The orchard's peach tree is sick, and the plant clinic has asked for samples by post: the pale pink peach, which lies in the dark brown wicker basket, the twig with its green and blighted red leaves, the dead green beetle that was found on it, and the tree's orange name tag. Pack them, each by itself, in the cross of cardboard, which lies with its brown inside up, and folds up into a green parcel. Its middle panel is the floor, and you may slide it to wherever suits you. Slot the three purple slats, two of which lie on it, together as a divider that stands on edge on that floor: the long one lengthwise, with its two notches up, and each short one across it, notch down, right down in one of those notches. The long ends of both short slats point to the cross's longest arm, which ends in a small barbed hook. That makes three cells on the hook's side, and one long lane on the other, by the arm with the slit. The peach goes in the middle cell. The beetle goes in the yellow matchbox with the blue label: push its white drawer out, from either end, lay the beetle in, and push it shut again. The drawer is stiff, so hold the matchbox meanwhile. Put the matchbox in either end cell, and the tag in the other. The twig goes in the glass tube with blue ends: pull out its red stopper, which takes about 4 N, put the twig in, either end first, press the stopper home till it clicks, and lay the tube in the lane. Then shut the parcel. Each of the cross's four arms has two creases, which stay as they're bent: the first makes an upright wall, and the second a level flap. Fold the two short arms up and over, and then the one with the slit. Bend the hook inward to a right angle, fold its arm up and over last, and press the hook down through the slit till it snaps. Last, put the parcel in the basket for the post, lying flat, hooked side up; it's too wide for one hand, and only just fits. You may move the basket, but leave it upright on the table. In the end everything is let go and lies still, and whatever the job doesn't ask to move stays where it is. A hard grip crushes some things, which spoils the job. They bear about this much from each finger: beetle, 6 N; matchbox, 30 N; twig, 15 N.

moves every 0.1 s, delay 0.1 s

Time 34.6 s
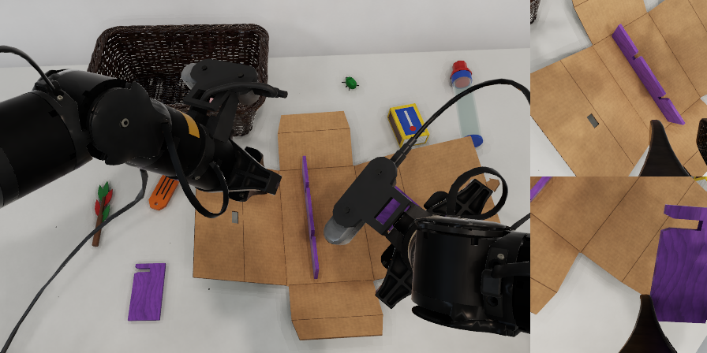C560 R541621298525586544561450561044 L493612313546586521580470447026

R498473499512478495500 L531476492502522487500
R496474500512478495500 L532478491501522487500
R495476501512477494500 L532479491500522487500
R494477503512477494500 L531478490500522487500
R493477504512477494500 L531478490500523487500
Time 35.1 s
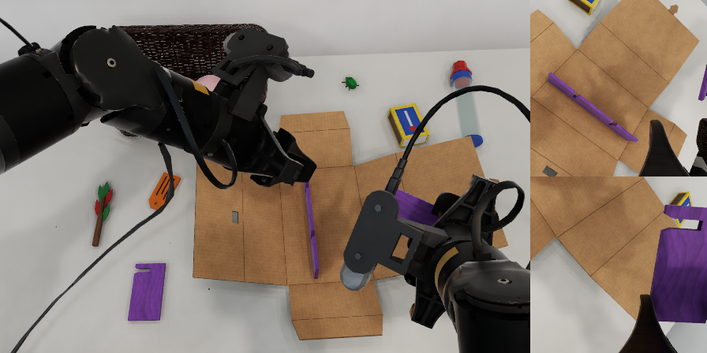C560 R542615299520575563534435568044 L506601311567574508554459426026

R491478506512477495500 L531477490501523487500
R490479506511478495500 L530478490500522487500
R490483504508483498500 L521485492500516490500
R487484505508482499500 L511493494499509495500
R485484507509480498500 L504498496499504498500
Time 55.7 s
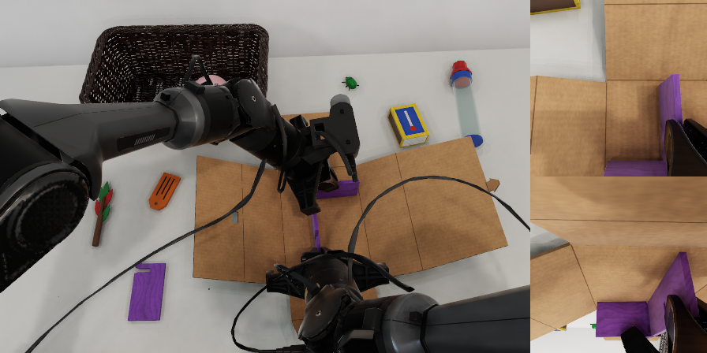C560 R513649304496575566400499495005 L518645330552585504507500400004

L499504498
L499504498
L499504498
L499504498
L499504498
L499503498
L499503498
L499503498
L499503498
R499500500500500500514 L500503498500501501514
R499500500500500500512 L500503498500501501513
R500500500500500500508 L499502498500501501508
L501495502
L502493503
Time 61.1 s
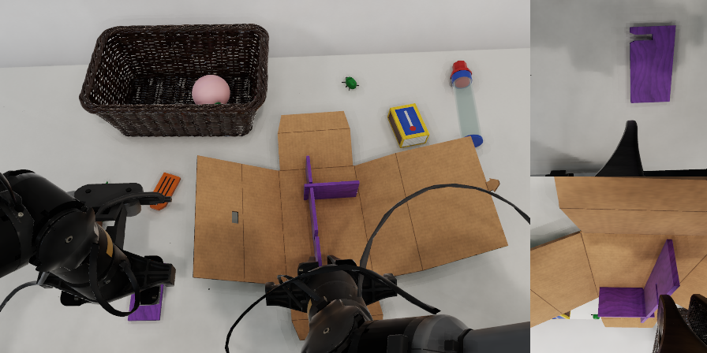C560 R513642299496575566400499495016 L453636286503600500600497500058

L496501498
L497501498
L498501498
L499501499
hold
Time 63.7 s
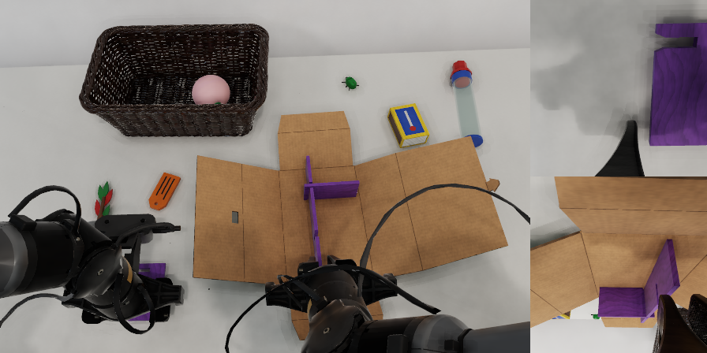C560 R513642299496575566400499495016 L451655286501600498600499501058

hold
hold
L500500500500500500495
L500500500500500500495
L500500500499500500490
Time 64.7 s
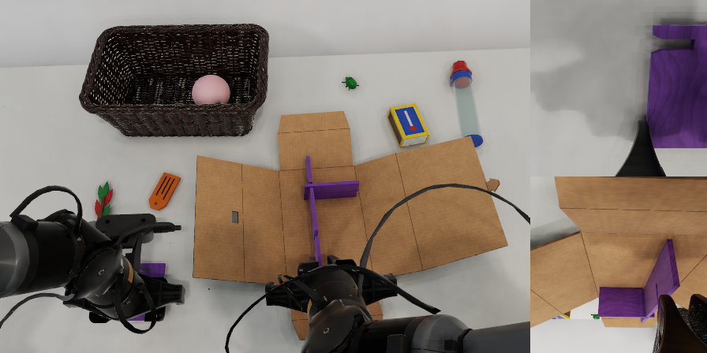C560 R513642299496575566400499495016 L451655286501600499600499501043

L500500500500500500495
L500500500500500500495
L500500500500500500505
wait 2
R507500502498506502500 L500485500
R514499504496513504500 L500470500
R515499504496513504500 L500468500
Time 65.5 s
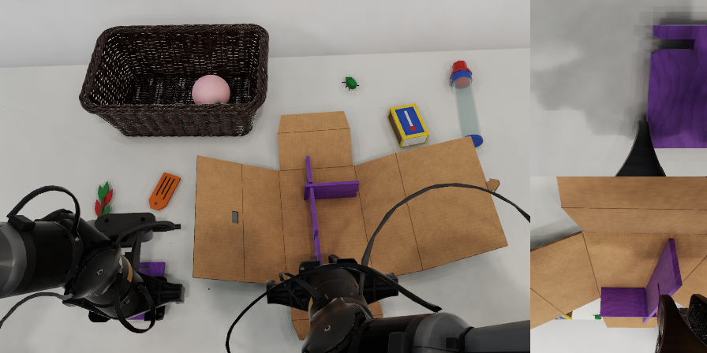C560 R514642299497576565400498498016 L451653286501600499600499501043

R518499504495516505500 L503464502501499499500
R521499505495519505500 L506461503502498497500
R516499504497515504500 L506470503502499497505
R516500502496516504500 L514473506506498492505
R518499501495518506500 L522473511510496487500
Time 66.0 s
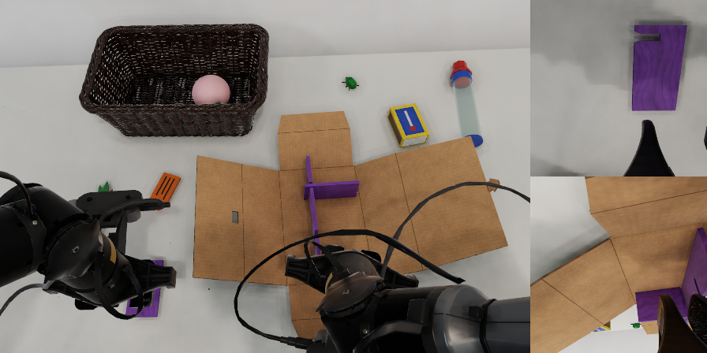C560 R521642301506580560402493519016 L452641287503600501600497503036

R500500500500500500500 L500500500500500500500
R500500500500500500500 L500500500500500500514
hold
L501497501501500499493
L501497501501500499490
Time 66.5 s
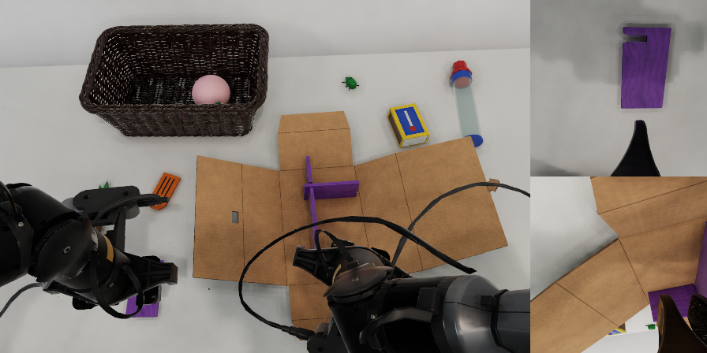C560 R524641301508581558404491527016 L454639287507600504600493504044

L501497501501500499493
L501497501
L501497501
L501498501
hold
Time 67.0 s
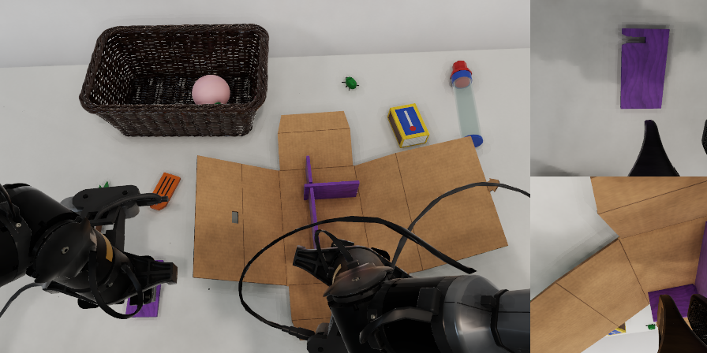C560 R524641301508581558404491527016 L454638287507600504600493504034

hold
hold
L497508500499501502526
L494516501497502504526
L492524501496503505513
L490527501496504505500
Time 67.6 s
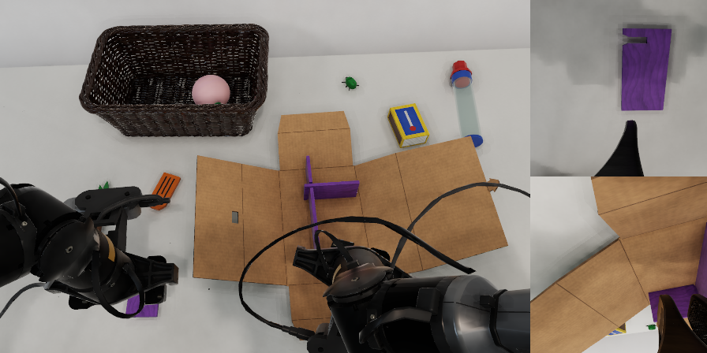C560 R524641301509581558404491527016 L453640288506600503600494503059

L492519501498503504500
L495517501499502502500
L497517501
L497518500
L497513500
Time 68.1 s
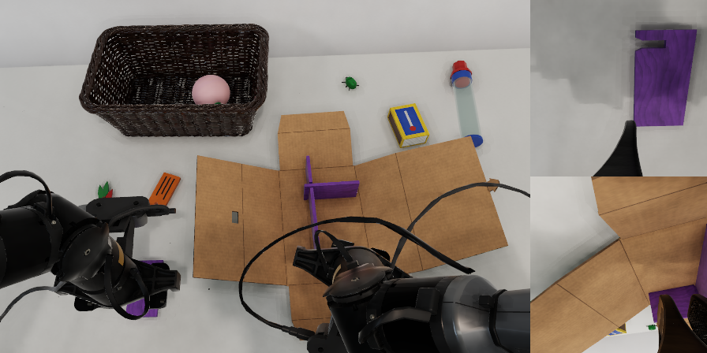C560 R524642301509581558404491527016 L452648288503600500600497501059

L498511500
L498511500
L497512499
L497512499
L498513499
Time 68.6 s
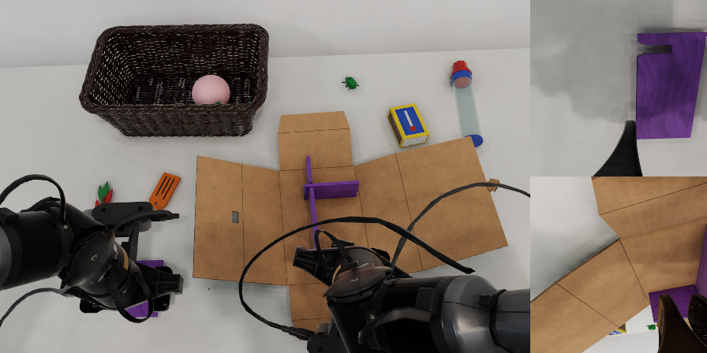C560 R524642301509581558404491527016 L452651288503600500600497500059

L498511499
L498507499
L498505499
L497504498
L497504498
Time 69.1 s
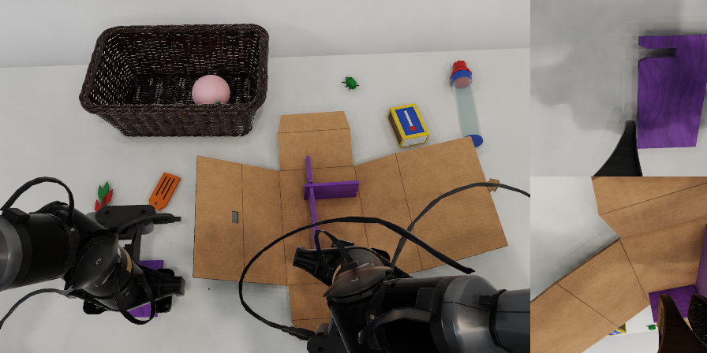C560 R524642301509581558404491527016 L452653288503600500600497500059

L497504498
L498503499
L499502499
hold
L499500500500500501495
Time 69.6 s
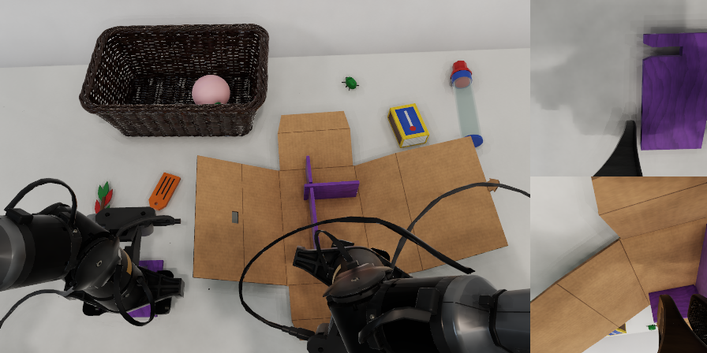C560 R524642301509581558404491527016 L451654288502600500600498500059

L500500500500500501495
L500500500499500500490
L500500500499500500490
L501499500500501500490
L501499500500500500490
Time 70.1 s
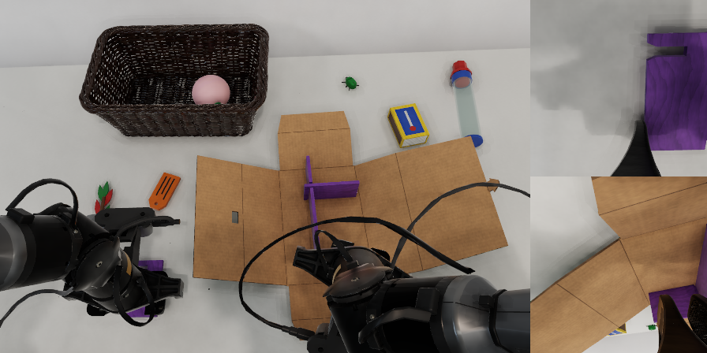C560 R524642301509581558404491527016 L451655288502600500600498500045

L501499500500500500490
L501499501500500500491
L501499501500500500495
L501499502500500500495
L501499501500500500495
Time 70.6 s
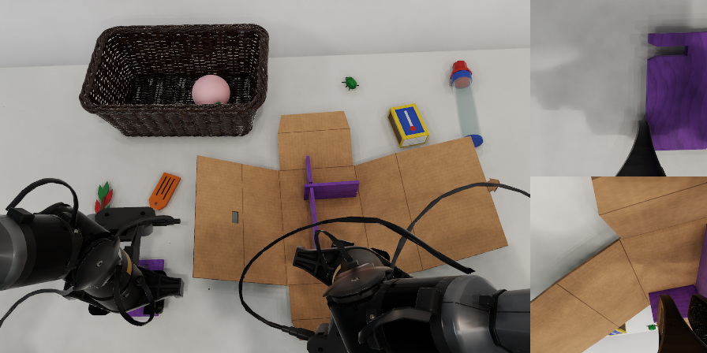C560 R524642301509581558404491527016 L451654288502600500600498500043

L500500500500500500505
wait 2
R498497501498507504500
R496495501496514508500
R496493501494519511500
R498493500493522512500
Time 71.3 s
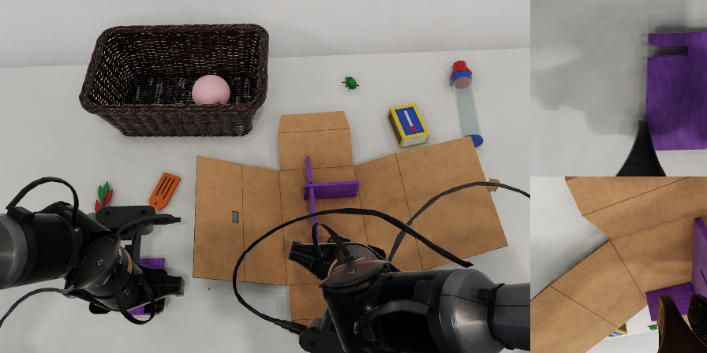C560 R522641301508582556406487533016 L451654289502600500600498500043

R498492500492523512500
R496490500492524513500
R495489499492524513500
R494488498492523514500
R493487498491523514500
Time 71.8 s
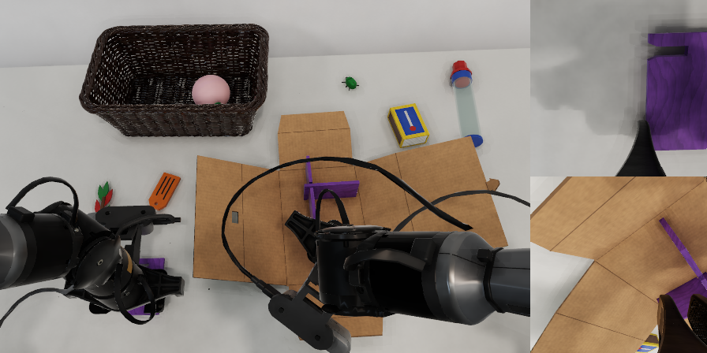C560 R519638301509589545423478560016 L451654289502600500600498500043

R492487498491522514500
R491486498490522514500
R490486497490522514500
R489485497490522514500
R489485496489522514500
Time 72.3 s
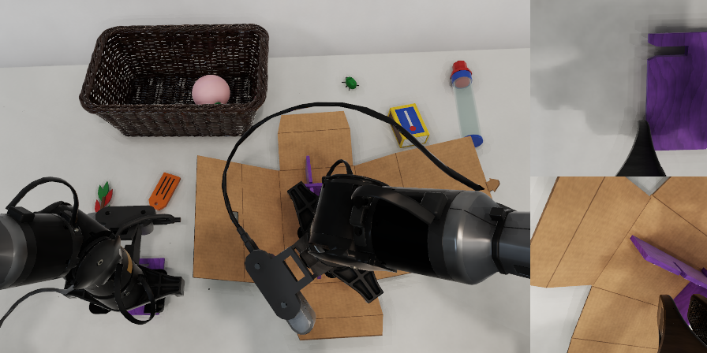C560 R514635301504595532448475582016 L451654289502600500600498500043

R488485496488521514500
R487485496488521514500
R486484496488520514510
R485484496487520514510
R485484497486520514505
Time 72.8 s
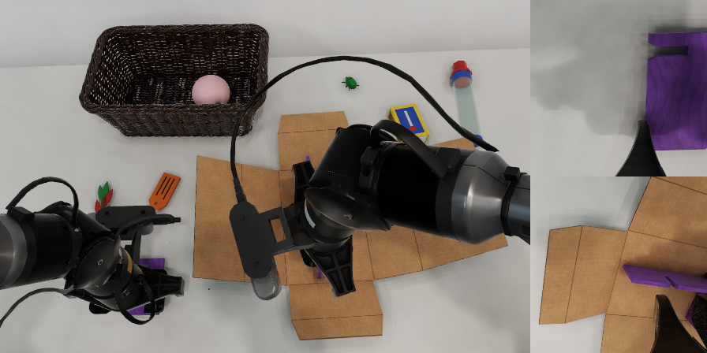C560 R509630300494598518477481595023 L451654289502600500600498500043

R485484497486520514500
R484485497485519514500
R484486497485519513500
R484487497485518513500 L500485500
R485489498485517512500 L500470499
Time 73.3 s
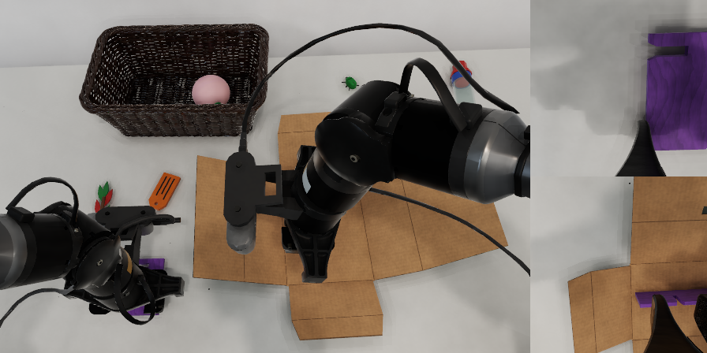C560 R502625300480598503504497600026 L451654288502600500600498500043

R488491498488513509500 L500468500
R488490499487513509500 L504464503502500498500
R486489499485514510500 L507460505504499496500
R489491499488511508500 L507469505503499496500
R488490500487512509500 L514473509507497492500
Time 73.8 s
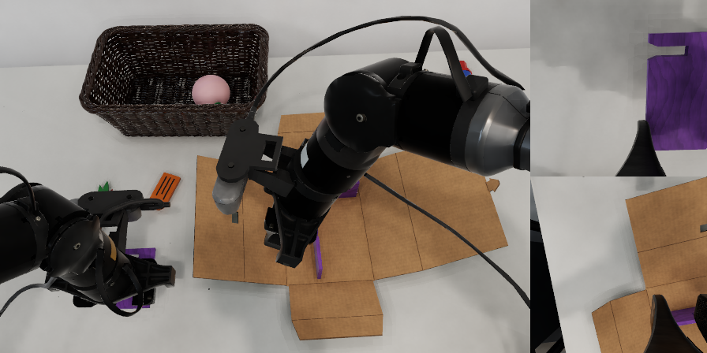C560 R497622300467594493522515596026 L451642288503600501600497502043

R487489501486513510500 L522473513511496488500
R485487504483516512500 L529469517515494484500
R484485504482516512500 L532467521517493481500
R484485506482516512500 L533466522518492480500
R484484506482516513500 L534465522518492480500
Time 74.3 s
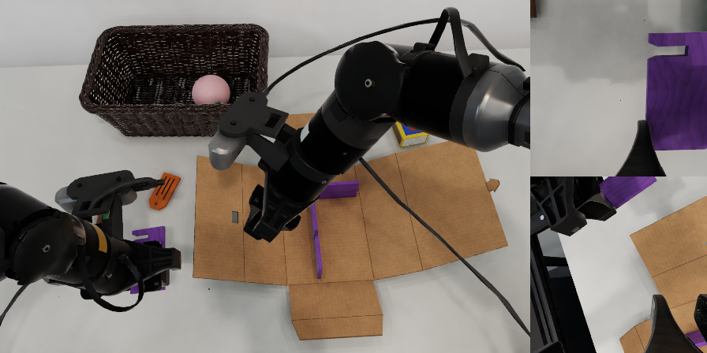C560 R492618302453587483537536586026 L459632291519597515598480506043

R485483509481516513500 L533466521517492480500
R486483510482515513500 L531468520516492481500
R490486507487510510500 L522475515512494486500
R492487507489509509500 L519478513511495487500
R493488507490508508500 L517479511510496489500
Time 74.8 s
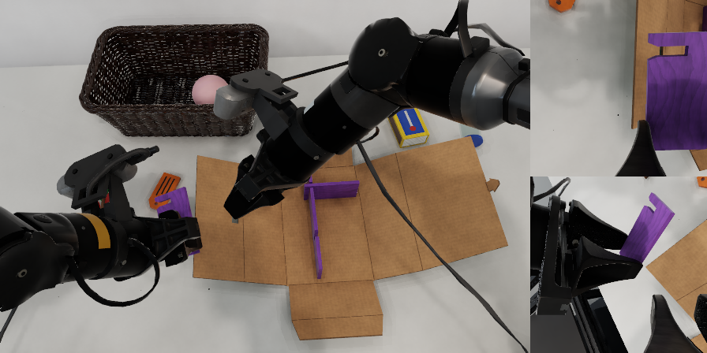C560 R487614306438575477546558567026 L470622297537586535590457510043

R493488507490508508500 L516480511510497489500
R493488506491507507500 L514481511509497491500
R495490504494505506500 L510484509508498493500
R495490505494504506500 L507488506506499495500
R496490506493505506500 L504490505505499497500
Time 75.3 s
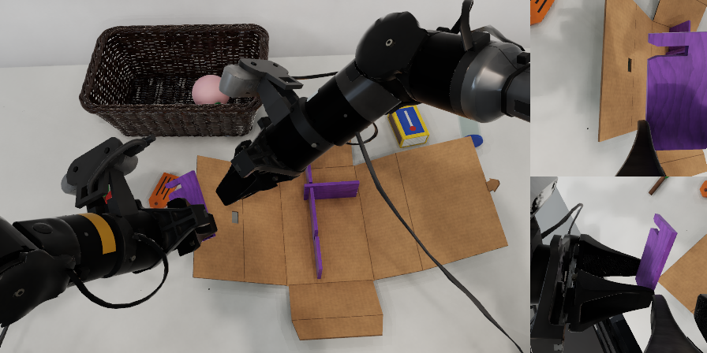C560 R485611308431568476547567557026 L475618300544578544584447510043

R496489507493505506500 L503492504504500498500
R495489507493506506500 L503492504504500498500
R495488507493506507500 L503492504504501498500
R496489505493505506500 L502492504503501498500
R497491504495503505500 L502494503
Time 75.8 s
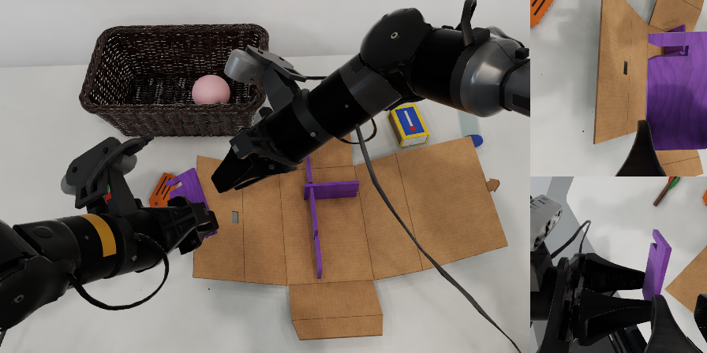C560 R484610311426563476547574548026 L475617300545577545583446510043

R498493502497501503500 L501496502
R498494501498501503500 L501496502
R499494500499501503500 L501497502
R499494500 L501498502
R500495500 L501498502
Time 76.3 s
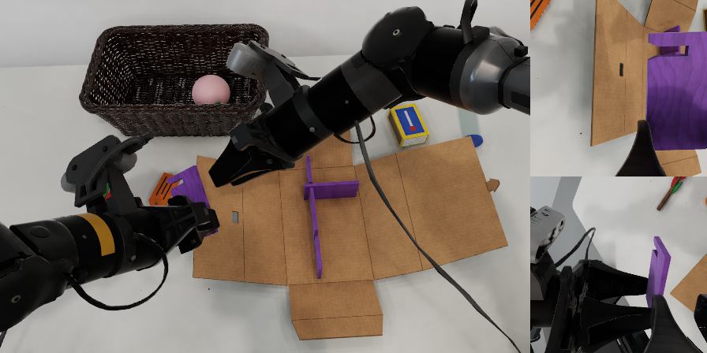C560 R483609312424560476546576545026 L476617300546576546583445508043

R500497499
R501498499
hold
hold
hold
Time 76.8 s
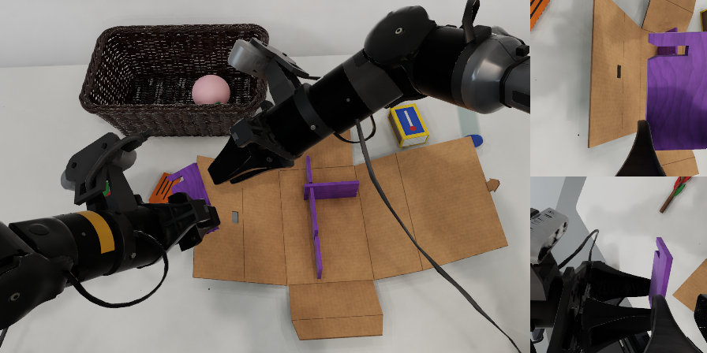C560 R483608312423559476545577545026 L476616301546576546583444508043

hold
hold
hold
hold
hold
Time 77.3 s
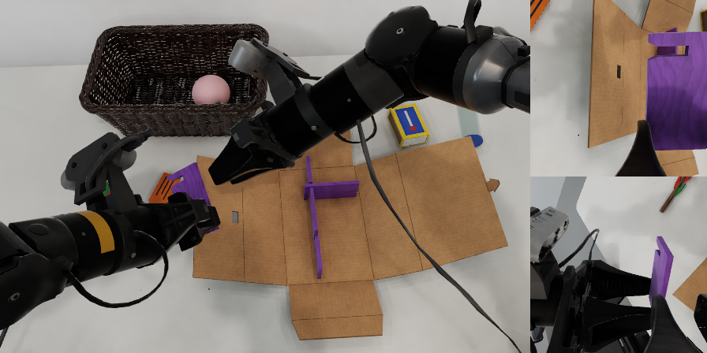C560 R483608312423559476545577545026 L476616301546576546583444508043

hold
R493505497
R488508495499500499500
R485510495
R488510497
R489511500
R489511501
R489511501
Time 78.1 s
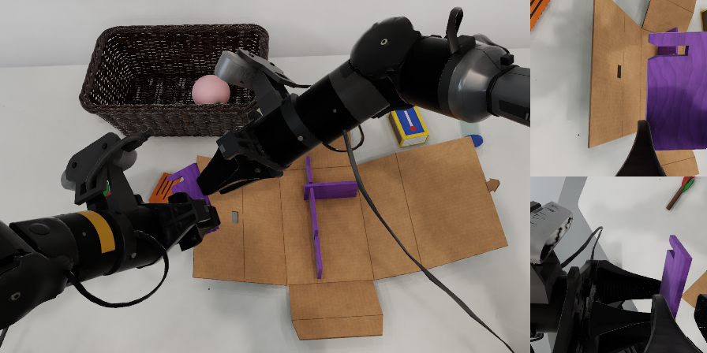C560 R480609309423559475545577545026 L476616301546576546583445508043

R489511501
R489510500
R489510500500501498500
R490509501
R493507502
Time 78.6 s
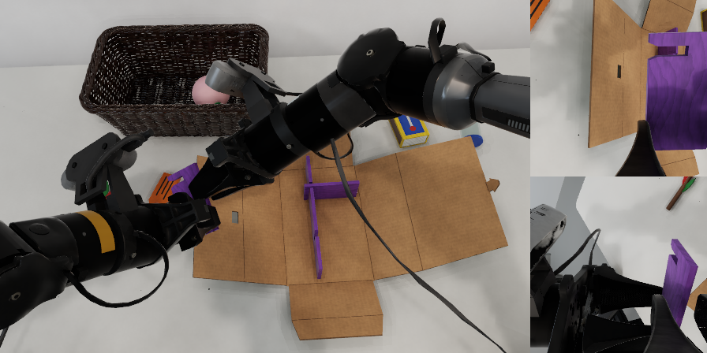C560 R477612308423559475545577544026 L476616301546576546583445508043

R495506503
R496505503
R496506504
R496505503
R497504503
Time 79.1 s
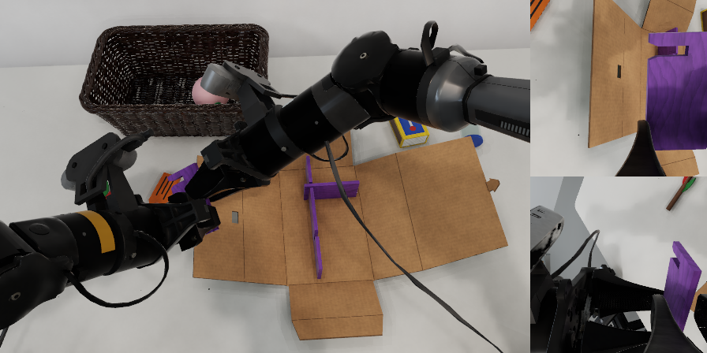C560 R476612309424560475546577544026 L476616301546576546583445508043

R498502502
R500502501
hold
R501501500501500500474
R500501500500500500474
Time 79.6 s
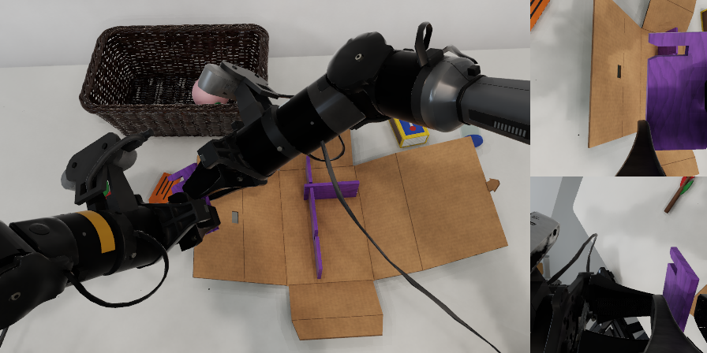C560 R475613309424560476547577543019 L476616301546576546583445508043

R501501499500500500489
hold
hold
hold
hold
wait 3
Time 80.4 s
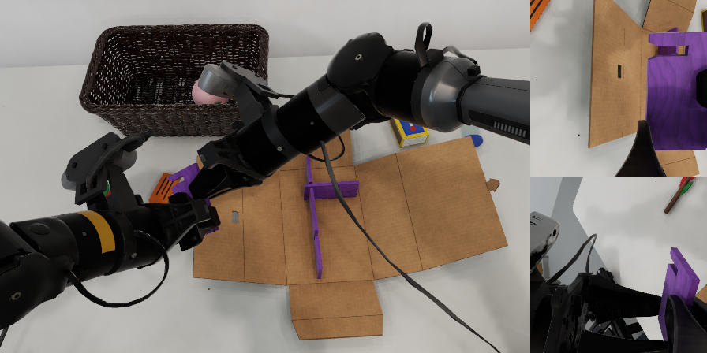C560 R475613309424560476547577544004 L476616301546576546583445508043

L500500500501500500514
L500500500501500500514
L493488492500499500508
R499497501 L485478485
R499497501 L482474481
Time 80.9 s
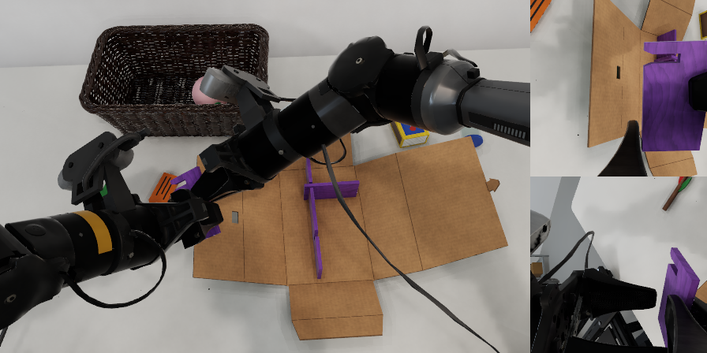C560 R475614309424560476547577543004 L475614300546575547582444508056

R507502501505494495497 L488484486
R515506502508488491497 L493494492
R522510501511484487497 L496499496
R525513499510482486496 L498499498
R527516501510483485496 L498499498
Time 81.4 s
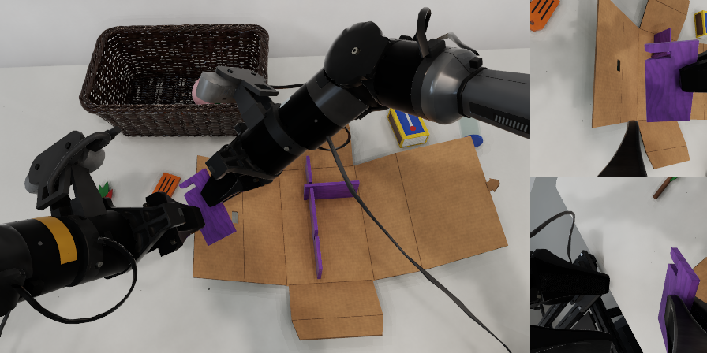C560 R480615308433569473547567557005 L472609296546576547582444509056

R527516501510483485496 L498499498
R527516502510482484496 L499500498
R527516502510482484496 L499500499
R527516501510482484496
R527516500511482485496
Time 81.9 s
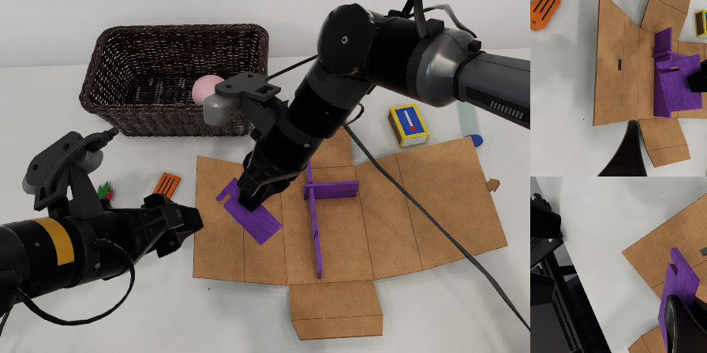C560 R491621309456585472544548576005 L471609296546576546583445509056

R527516500511481485496
R526515500510481485496
R526514500510481485496
R526513501511481485496
R527513501511481485496
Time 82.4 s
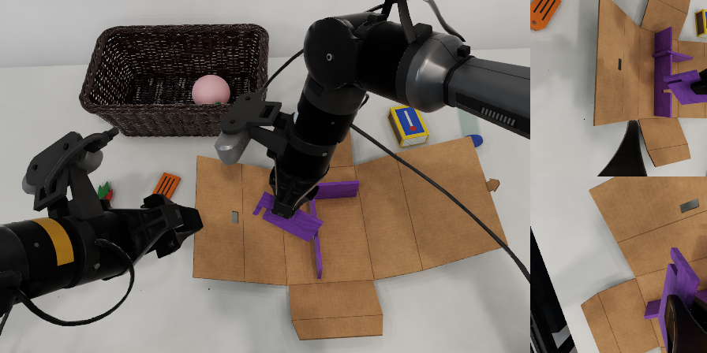C560 R501627309481596478530527592005 L471609296546576546583445509056

R528514500511482484496
R520509500507488489496
R517507501507489490496
R516506501507489491496
R517506501507489491496
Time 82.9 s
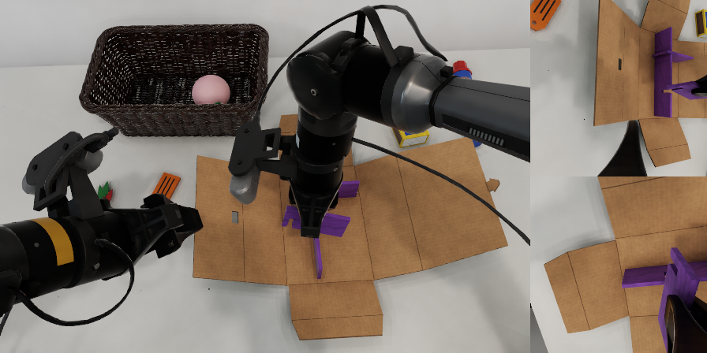C560 R510632309502599488513512598005 L471609296546576546583445509056

R512504501505492494496
R509503502504494495496
R508502502504494496496
R509503501505494496496
R509503501505493495496
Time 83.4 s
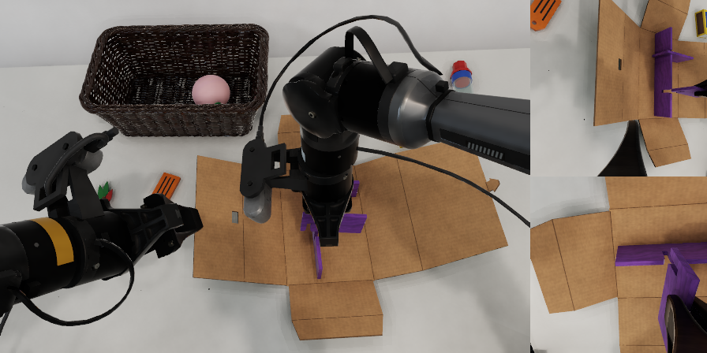C560 R515634309512599494504506600005 L471609296546576546583445509056

R509503502505493495496
R508503502504494496496
R506501502503496497496
R503500501502498499496
hold
